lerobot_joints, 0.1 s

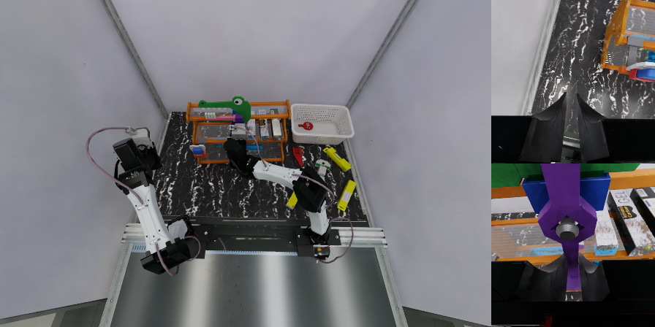R joints 57 115 87 13 55 12, 407 73 230, 99 2 -15, 2 -100 -1, 16. L joints 28 55 70 -51 12 9, 246 402 297, 80 18 -57, 23 -97 1, 15. Camera -152 17 975, 49 2 -87, 3 -100 -1
{"right_j1.pos": 56.7, "right_j2.pos": 114.8, "right_j3.pos": 87.2, "right_j4.pos": 13.4, "right_j5.pos": 55.1, "right_j6.pos": 12.4, "right_grip.pos": 19, "left_j1.pos": 27.6, "left_j2.pos": 55.1, "left_j3.pos": 70.1, "left_j4.pos": -51.0, "left_j5.pos": 12.5, "left_j6.pos": 8.7, "left_grip.pos": 17}

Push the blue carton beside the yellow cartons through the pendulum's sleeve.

{"right_j1.pos": 56.6, "right_j2.pos": 116.3, "right_j3.pos": 85.4, "right_j4.pos": 12.5, "right_j5.pos": 54.6, "right_j6.pos": 11.9, "right_grip.pos": 0, "left_j1.pos": 27.6, "left_j2.pos": 55.1, "left_j3.pos": 70.1, "left_j4.pos": -51.0, "left_j5.pos": 12.5, "left_j6.pos": 8.7, "left_grip.pos": 17}
